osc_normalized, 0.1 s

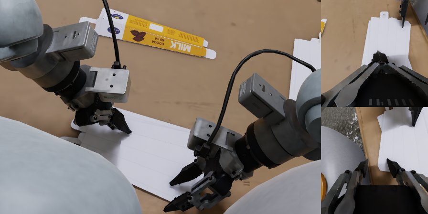R 284 42 31, -18 54 -82, 93 -19 -32, 52. L 395 121 12, -4 -65 -76, -100 7 -1, 0. Camera -50 191 844, 51 -12 -85, 7 -98 18

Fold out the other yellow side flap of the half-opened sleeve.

[0.001, -0.002, -0.005, 0.000, 0.000, 0.000, -0.13, 0.000, 0.000, 0.004, 0.000, 0.000, 0.000, 1.00]
